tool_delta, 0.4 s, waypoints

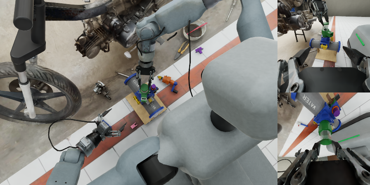R 27 1058 299, -3 77 -64, 100 -3 -8, 38. L -96 1080 163, 64 33 70, 74 -2 -67, 100. Camera 1376, 0 97 25, 100 0 0

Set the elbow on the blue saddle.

R508500511500500500462 L500500500500500500501
